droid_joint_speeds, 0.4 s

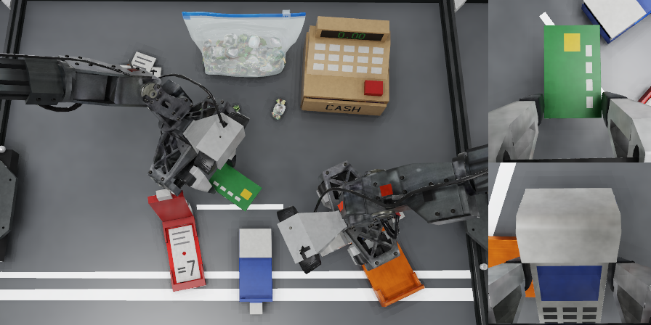R joints 5 4 38 1 51 -20, -35 -171 57, 0 -2 -100, 90 43 -1, 55. L joints 17 14 24 -42 40 82, 39 28 89, -31 -43 -85, -82 57 2, 45. Camera -158 -16 826, 28 1 -96, 0 -100 -1

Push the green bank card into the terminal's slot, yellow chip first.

[0.01, 0.05, -0.06, -0.08, -0.02, -0.66, 0.78, 0.00, 0.00, 0.00, 0.00, 0.00, 0.00, 1.00]
